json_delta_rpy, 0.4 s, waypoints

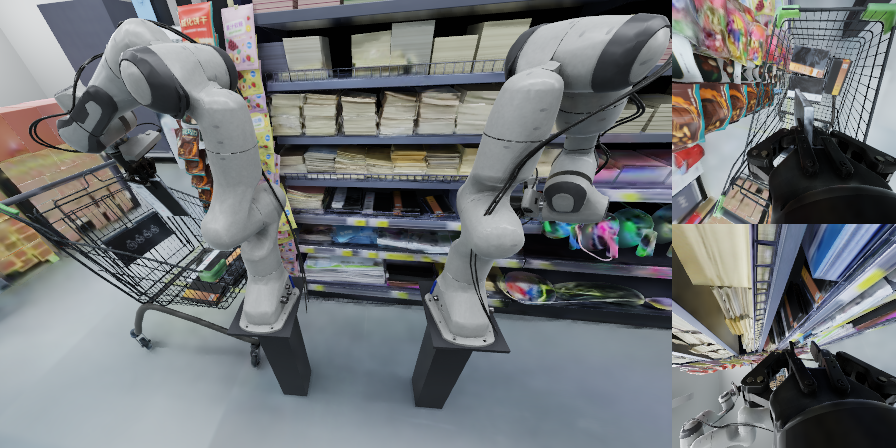R 322 -434 165, 62 70 -35, -23 -26 -94, 35. L 235 782 310, 26 -4 -97, -96 7 -26, 14. Camera -526 -7 689, 80 11 -58, 10 -99 -6

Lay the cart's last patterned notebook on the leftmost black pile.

{"right": {"position": {"x": 0.1, "y": -0.1, "z": 0.1}, "rotation": {"roll": 0.0, "pitch": 0.0, "yaw": -0.2}}, "left": {"position": {"x": 4.8, "y": -49.8, "z": 20.0}, "rotation": {"roll": 1.0, "pitch": 0.8, "yaw": 0.6}, "grip": 0.00}}
